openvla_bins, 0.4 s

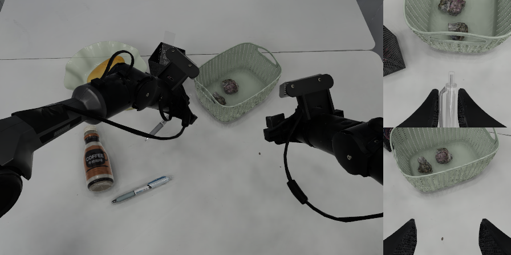R 183 -19 612, -20 -20 96, 96 -25 15, 53. L -24 -59 699, 33 4 94, 70 66 -28, 15. Camera 695, 0 -51 -86

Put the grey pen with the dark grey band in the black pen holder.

128 128 128 128 128 128 139 118 81 108 172 149 94 0
